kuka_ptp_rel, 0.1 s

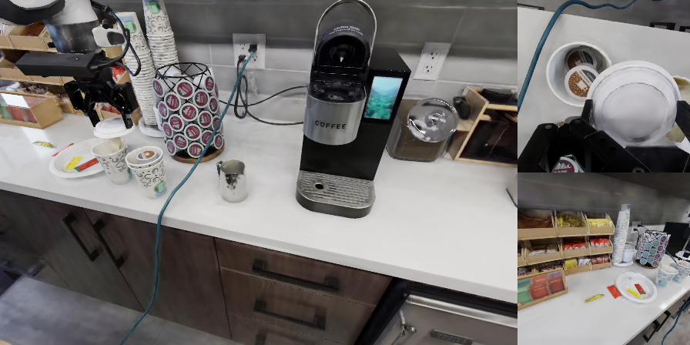R joints -30 -2 22 -134 1 134 -19, 501 -72 199, 0 -1 -100, -17 98 -1, 80. Camera 78 -567 478, 76 24 -61, 29 -96 0

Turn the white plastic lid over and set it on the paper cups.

PTP_REL {A1 -0.95, A2 0.77, A3 -0.64, A4 0.38, A5 -0.32, A6 0.34, A7 -1.38}
GRIP(39.9)
